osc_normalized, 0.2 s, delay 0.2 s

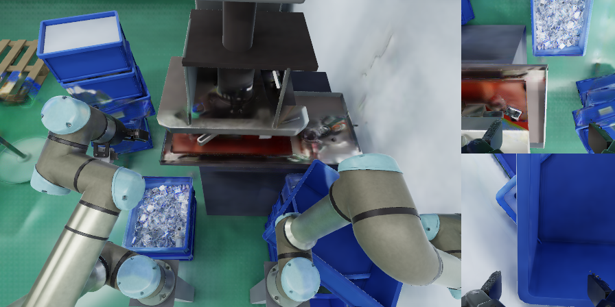R 180 -766 -16, 19 -10 -98, 57 82 3, 88. L 375 298 297, 47 -2 -88, 2 100 -2, 87. Camera -85 -12 935, 54 -2 -84, 1 -100 3

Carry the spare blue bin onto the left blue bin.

[0.007, 0.005, 0.005, -0.001, -0.001, 0.012, -1.00, 0.000, 0.000, 0.000, 0.000, 0.000, 0.000, -1.00]
